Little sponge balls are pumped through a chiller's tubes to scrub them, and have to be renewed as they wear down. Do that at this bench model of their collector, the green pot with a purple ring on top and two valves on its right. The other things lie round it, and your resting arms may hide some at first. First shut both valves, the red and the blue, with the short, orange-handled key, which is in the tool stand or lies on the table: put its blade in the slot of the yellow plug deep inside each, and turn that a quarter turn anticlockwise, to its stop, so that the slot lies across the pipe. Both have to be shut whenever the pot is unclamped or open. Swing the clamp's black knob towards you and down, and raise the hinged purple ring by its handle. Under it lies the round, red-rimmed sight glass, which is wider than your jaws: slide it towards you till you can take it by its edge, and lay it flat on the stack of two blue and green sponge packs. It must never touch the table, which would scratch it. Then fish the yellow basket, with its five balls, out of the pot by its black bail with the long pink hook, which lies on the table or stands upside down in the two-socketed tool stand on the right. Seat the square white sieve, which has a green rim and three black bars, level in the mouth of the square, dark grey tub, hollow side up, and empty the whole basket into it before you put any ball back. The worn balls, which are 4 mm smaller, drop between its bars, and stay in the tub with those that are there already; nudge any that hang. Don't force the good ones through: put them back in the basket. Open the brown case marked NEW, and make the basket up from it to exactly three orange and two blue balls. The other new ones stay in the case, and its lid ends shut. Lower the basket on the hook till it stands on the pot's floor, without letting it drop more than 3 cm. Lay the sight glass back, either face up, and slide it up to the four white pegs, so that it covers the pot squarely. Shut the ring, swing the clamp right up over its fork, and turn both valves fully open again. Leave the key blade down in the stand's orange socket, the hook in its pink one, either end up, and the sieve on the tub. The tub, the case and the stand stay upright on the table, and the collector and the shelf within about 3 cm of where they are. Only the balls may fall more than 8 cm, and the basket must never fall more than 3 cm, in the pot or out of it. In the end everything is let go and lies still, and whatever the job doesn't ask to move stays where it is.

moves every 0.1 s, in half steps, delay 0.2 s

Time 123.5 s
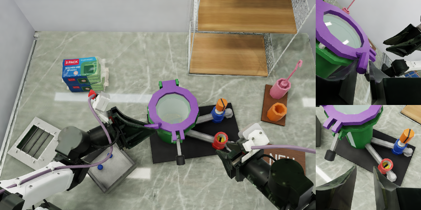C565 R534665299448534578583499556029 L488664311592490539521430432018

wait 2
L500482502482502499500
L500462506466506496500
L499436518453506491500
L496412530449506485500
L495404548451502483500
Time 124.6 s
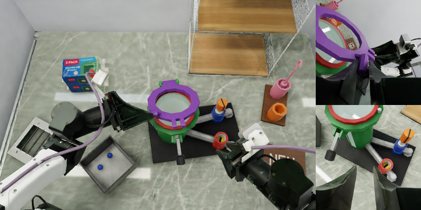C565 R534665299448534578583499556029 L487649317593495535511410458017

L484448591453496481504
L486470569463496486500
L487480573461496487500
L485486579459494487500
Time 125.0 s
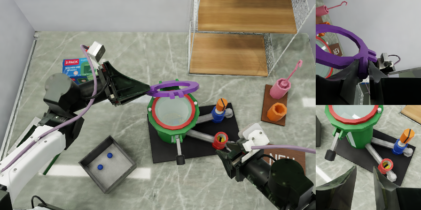C565 R534665299448534578583499556029 L486638330593493536502403477016

L485490573465492490500
L485498575465490490500
L484506569467490492500
L485508571469490490500
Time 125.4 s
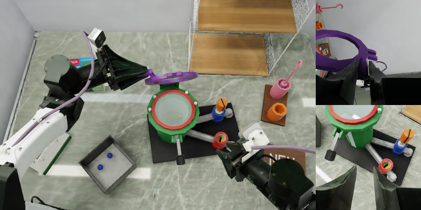C565 R534665299448534578583499556029 L485634339593493535496400492017

L486510557476490494500
L487514549478490495500
L487518545480490495500
L487518547480490495500
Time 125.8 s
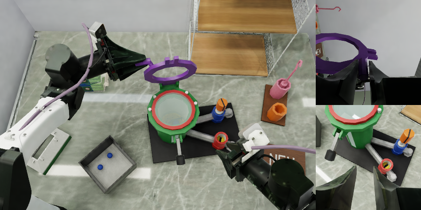C565 R534665299448534578583499556029 L484633346593494536492400504017

L487520545482490497500
L487520541484490497500
L489522539486490497500
L489524539486490497500
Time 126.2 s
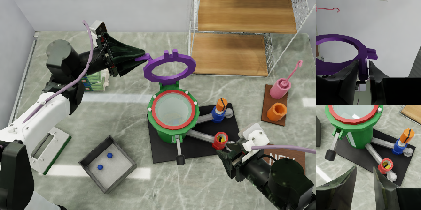C565 R534665299448534578583499556029 L484634350593494536489401511018

L489524539486490499500
L488524533488490499500
L490522527490490501500
L489522523492490501500
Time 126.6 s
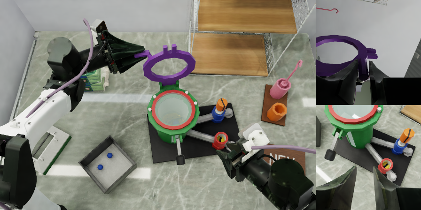C565 R534665299448535578583499555029 L483634352593494537487402515018

L489522523492490503500
L489522523492490503500
L489522523492490503500
L489522521494490502500
L491520519494490502500
L491520519494492502500
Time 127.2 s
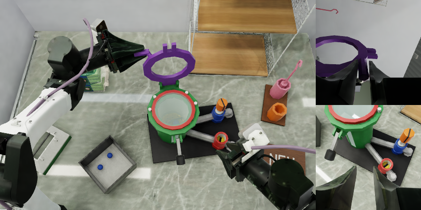C565 R534665299448535578583499555029 L483634353593494537487402516018

L491520517494492502500
L491520515494492502500
L491520515494492502500
L493520512494494502500
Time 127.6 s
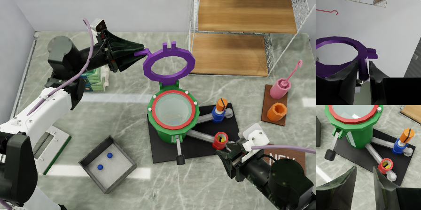C565 R534665299448535578583499555029 L483634354592494538487402516018

L493520511494494502500
L493518509494496502500
L492518507494496502500
L494518504494498502500
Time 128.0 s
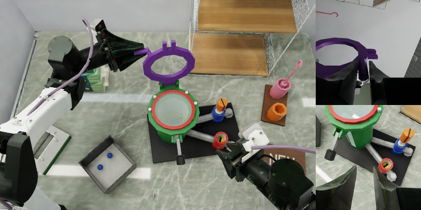C565 R534665299448535578583499555029 L483634355592494539486402516018

L494518504494498502500
L494518502
L494518502
L494518500
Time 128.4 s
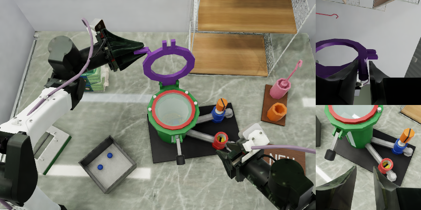C565 R534665299448535578583500555029 L483634355591494541486402516018

L494518500
L496514496494500502521
L498512494494500502521
L501506488496504502518
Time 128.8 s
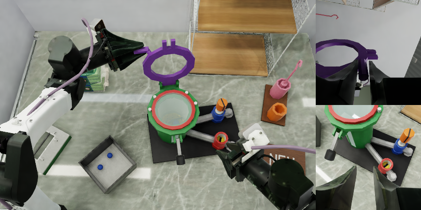C565 R534665299448535578583500555029 L483635356591494542486402516020

L514488467502512502500
L515472447510518499500
L510466435512522499500
L480470433508516499500
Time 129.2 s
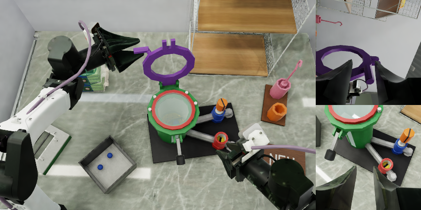C565 R534665299448535578583500555029 L480639359588498547487403522038

L452468433506508498500
L444462436508506497500
L472468414504504500540
L511480391498506500540
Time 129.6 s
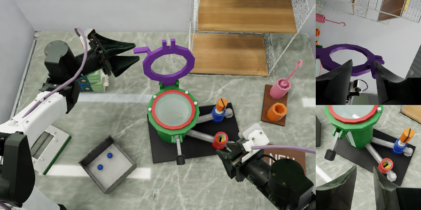C565 R534665299448535578583500555029 L475642358587501550487404526038

L536500371490506503536
L539488393498508502509
L542492403498506506505
L542502407497502510500
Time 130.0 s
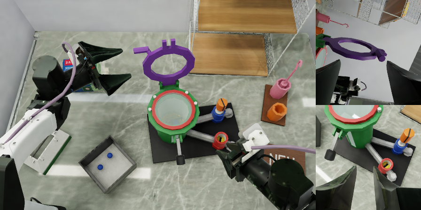C565 R534665299448535578583500555029 L470645349583507556486406532081

L547520395491498515500
L542506407495502510500
L538504409497502514500
L534512414497498518500
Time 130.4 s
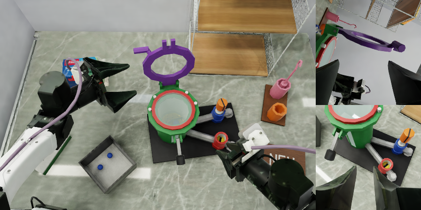C565 R534665299448535578583500555029 L474650339579517559490408539084

L540526403493498522500
L543528393494500526500
L537528397496498530500
L530528410498496530500
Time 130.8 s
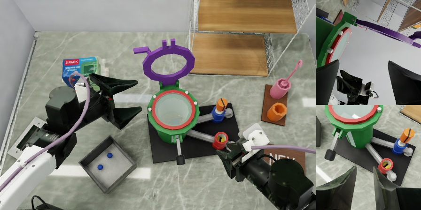C565 R534665299448535578583500555029 L479655327572530562500410544084

L528532410500496534500
L528534410502494536500
L523524426504496530500
L533510456510500525500
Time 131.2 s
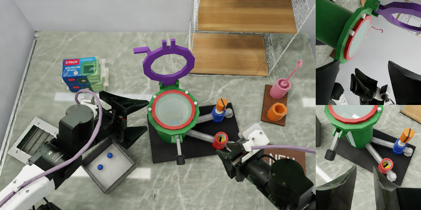C565 R534665299448535578583500555029 L483661317564543564513412546084

L541498489513500521500
L551496517515502515500
L560486522514508505500
L552476525514508495500
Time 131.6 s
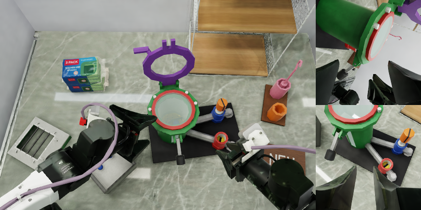C565 R534665299448535578583500555029 L486669312551555566529417547084

L549464521513510487500
L551454517515512481500
L551448515515512479500
L547448509515512477500
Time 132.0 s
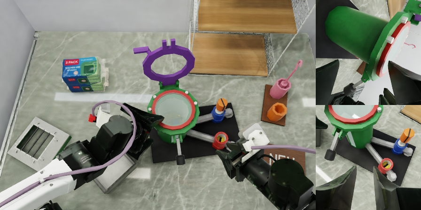C565 R534665299448535578583500555029 L489677316544561566537421548084

L542452505511512479500
L538458502509512481500
L536464500507512484500
L534470496505512486500
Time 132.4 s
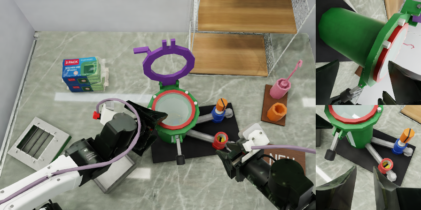C565 R534665299448535578583500555029 L492677318545559567536419546084

L534474494503512486500
L530474492503512488500
L529474488503512488500
L527474486501512488500
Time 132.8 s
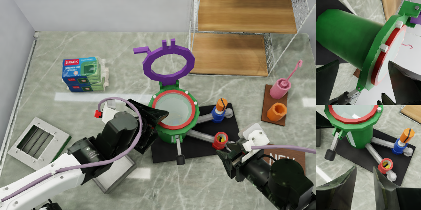C565 R534665299448535578583500555029 L493678320546557568535418545084

L525474486501512488500
L525474486501512488500
L525474484501512488500
L525474486501512488500
L523474486501510490500
L518474493503506490500
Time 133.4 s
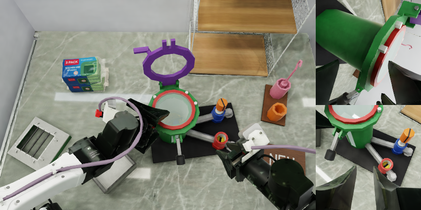C565 R534665299448535578583500555029 L493678320547557567535418545084

L512474497505504492500
L510476499506502494500
L508478501506500494500
L506480502504500496500
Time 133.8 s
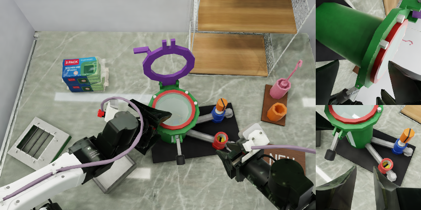C565 R534665299448535578583500555029 L495677318550557565535418545084

L504484500
L502490500
hold
L498504500
